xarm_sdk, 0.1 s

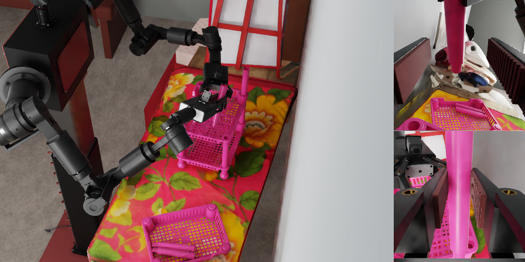R 552 31 461, 26 86 -44, 96 -28 2, 21. L 531 60 403, 25 -96 9, -95 -23 22, 58. Camera 875 -1471 1961, -18 65 -74, 96 26 0
right.set_servo_cartesian([551.6, 31.0, 461.3, 178.0, -63.8, 75.7])
right.set_gripper_position(211)
left.set_servo_cartesian([531.2, 59.9, 402.8, 67.0, -76.0, 37.1])
left.set_gripper_position(574)

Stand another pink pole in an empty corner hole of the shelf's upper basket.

right.set_gripper_position(0)
left.set_servo_cartesian([539.1, 43.1, 400.5, 67.6, -75.9, 36.5])
left.set_gripper_position(509)
